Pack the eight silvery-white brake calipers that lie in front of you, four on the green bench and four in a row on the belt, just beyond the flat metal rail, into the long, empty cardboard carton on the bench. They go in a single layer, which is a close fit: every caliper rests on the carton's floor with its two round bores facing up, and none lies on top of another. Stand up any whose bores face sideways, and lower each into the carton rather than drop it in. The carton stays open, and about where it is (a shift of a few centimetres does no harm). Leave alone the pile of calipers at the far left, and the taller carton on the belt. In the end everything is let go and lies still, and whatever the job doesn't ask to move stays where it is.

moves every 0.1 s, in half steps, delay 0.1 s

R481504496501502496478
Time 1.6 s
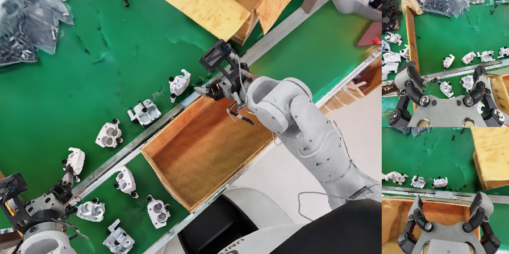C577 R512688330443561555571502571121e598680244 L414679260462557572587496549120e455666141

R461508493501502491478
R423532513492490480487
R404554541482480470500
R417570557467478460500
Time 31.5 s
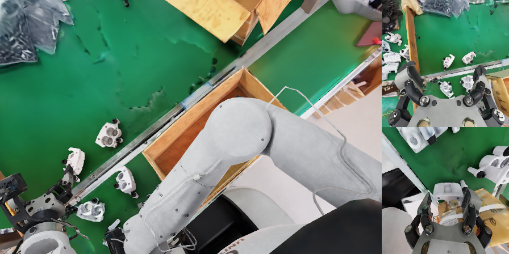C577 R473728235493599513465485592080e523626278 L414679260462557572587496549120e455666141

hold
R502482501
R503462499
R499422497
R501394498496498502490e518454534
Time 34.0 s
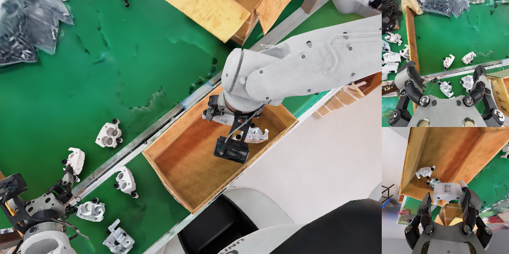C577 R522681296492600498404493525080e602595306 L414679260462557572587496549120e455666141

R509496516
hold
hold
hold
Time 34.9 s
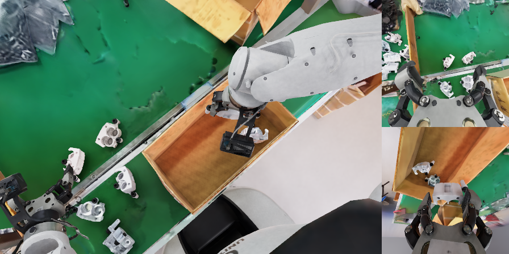C577 R524686301490600501403491521080e602591305 L414679260462557572587496549120e455666141

R502596501e447514517
R508584503499498494490
R503570502
R503562499
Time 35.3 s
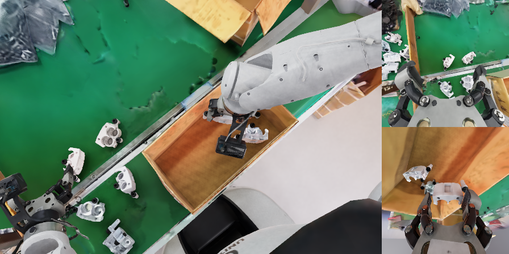C577 R523703301491600500403492521080e593595308 L414679260462557572587496549120e455666141

R504558498
R504558498e464516507
R504556498e462514506
R504554501
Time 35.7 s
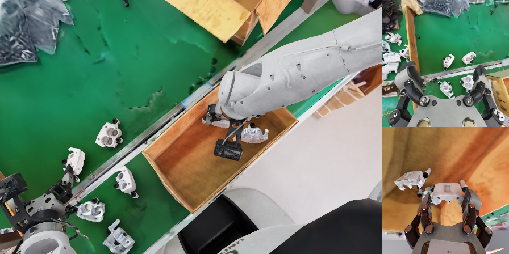C577 R523715301491600499403492521080e588600309 L414679260462557572587496549120e455666141

R506546502
R509538501
R513526509
R519520515
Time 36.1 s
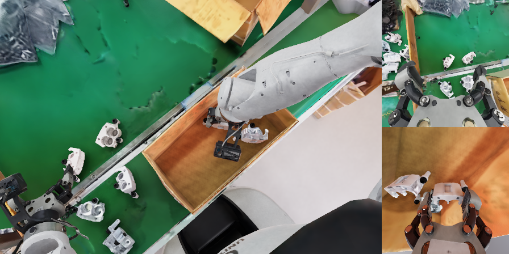C577 R524723302492600499402492521080e584604310 L414679260462557572587496549120e455666141

R514510512
R507504505
hold
hold
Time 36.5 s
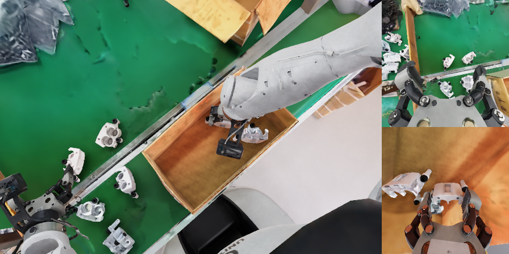C577 R525725303492600499403492521080e585604310 L414679260462557572587496549120e455666141

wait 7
R502502501498500499514
R500500500500500500510
R500500500500500500507
R498500496
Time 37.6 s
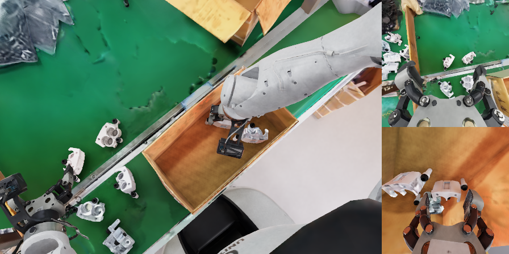C577 R526725304493600499403493521089e585605310 L414679260462557572587496549120e455666141

hold
hold
R500478500 L511512484497512498478
R500456500 L523524467494524498478
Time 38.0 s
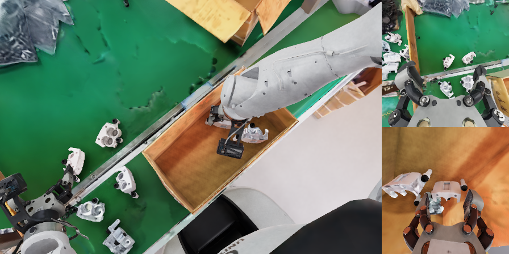C577 R526725304492600499403493521089e585605310 L414679260462557572587496549120e455666141

R505430503 L537550436488544499487
R515416503501498503500 L553574415482560498500
R550408505498496506500 L554590394477566501500
R579406506494494508500 L557594389476570503500
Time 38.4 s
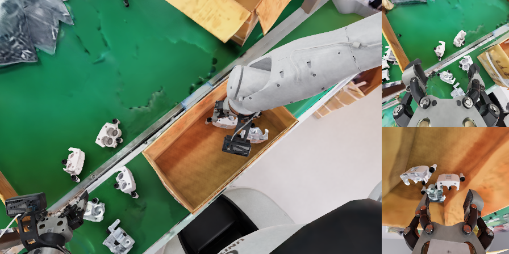C577 R530711303493600498402493519089e596597307 L425690248493564577599497511100e453655125

R598410509493498510500e662482427 L562592385475574505500
R603412513492502512500e652484406 L564588386477576509500
R610418517491504503500 L560582391479572512500
R616418522491506496500e558408409 L563578395482570512500e461446493
